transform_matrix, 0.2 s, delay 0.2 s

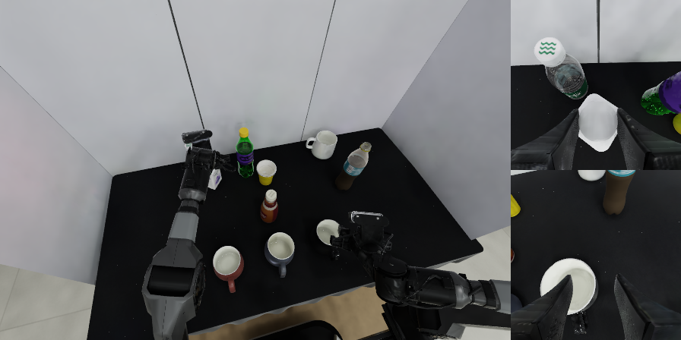R 230 -184 146, 66 -21 -72, -31 -95 0, 46. L 546 181 166, 58 1 -81, 1 -100 0, 39. Camera 85 127 758, 55 -13 -82, -23 -97 0
right matrix: 0.688 -0.309 0.657 0.230 -0.224 -0.951 -0.213 -0.184 0.690 0.000 -0.723 0.146; gripper: 0.046
left matrix: 0.815 0.006 0.579 0.546 0.002 -1.000 0.007 0.181 0.579 -0.004 -0.815 0.166; gripper: 0.039

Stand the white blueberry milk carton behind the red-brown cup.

right matrix: 0.720 -0.265 0.642 0.248 -0.252 -0.961 -0.114 -0.198 0.647 -0.080 -0.758 0.148; gripper: 0.066
left matrix: 0.815 0.016 0.579 0.514 0.012 -1.000 0.011 0.173 0.579 -0.002 -0.815 0.176; gripper: 0.000
